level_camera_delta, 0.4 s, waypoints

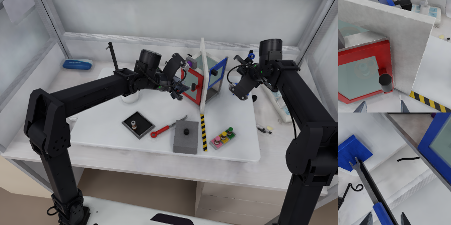R 273 551 623, -10 68 73, -76 -52 39, 28. L 43 551 563, 76 52 38, 45 -1 -89, 31. Camera 710, -2 78 62, 100 2 0

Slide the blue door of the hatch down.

R480486484495524550500 L500500500500500500501
